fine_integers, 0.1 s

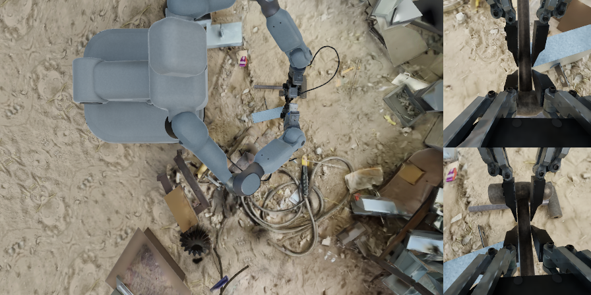R 478 -104 166, 5 57 -82, 100 -9 0, 20. L 480 -83 168, -6 -59 -81, -100 9 0, 20. Camera 162 -244 2022, -2 -4 -100, 100 -2 -2
47779,-10401,16625,-19687,-17953,-6136,1985,47966,-8282,16849,17629,-19323,5736,1954

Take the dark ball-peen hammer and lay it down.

47897,-10364,16982,-19648,-17975,-6173,4222,47897,-8092,16555,17682,-19324,5688,349
